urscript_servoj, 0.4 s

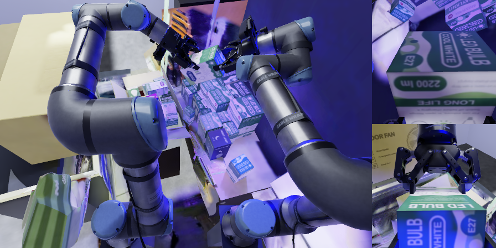R joints -86 -87 -102 -54 140 -58, 525 -126 613, 23 79 -57, 96 -28 1, 88. L joints -86 -106 -72 -123 36 -54, 540 -70 596, -24 -83 -50, 96 -28 0, 79. Camera -106 10 1135, 55 -3 -84, -1 -100 3
servoj([-1.4931, -1.5213, -1.7867, -0.9398, 2.4441, -1.0039]) # right
rq_move(0) # right
servoj([-1.4954, -1.8543, -1.2502, -2.1531, 0.6267, -0.9360]) # left
rq_move(25) # left

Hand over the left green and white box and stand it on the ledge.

servoj([-1.4897, -1.5233, -1.7869, -0.9379, 2.4423, -0.9996]) # right
rq_move(116) # right
rq_move(143) # left
